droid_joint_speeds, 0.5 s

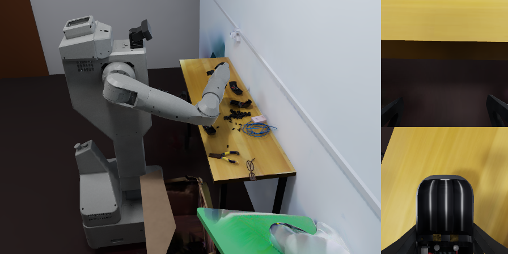R joints -70 -11 78 81 -9 -44 70, 541 228 82, -14 40 -91, 94 34 1, 54. L joints -38 4 4 -136 6 47 -1, 366 252 -55, 78 1 -62, 2 -100 0, 89. Camera 133 -1592 1090, 12 82 -56, 99 -14 0

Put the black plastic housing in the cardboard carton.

[0.00, 0.00, 0.00, 0.00, 0.00, 0.00, 0.00, 0.85, 0.00, 0.00, 0.00, 0.00, 0.00, 0.00, 0.00, 0.01]
